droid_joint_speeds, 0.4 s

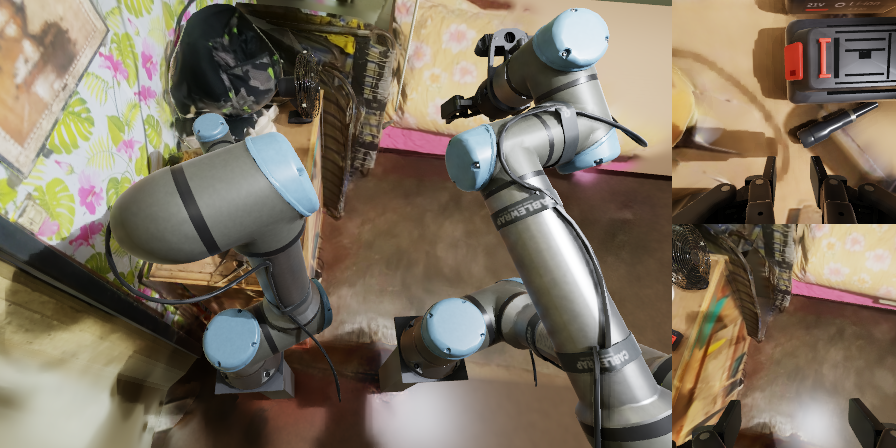R joints -72 -54 -112 -77 84 14, 375 -276 429, 48 2 -88, 3 -100 -1, 87. L joints -66 -96 -130 -46 88 45, 434 264 55, 0 -6 -100, -36 -93 5, 31. Camera -169 31 988, 48 -3 -87, -5 -100 1

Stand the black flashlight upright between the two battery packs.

[0.00, 0.00, 0.00, 0.00, 0.00, 0.00, 0.01, 0.16, 0.03, -0.07, 0.04, -0.29, 0.83, 0.63]
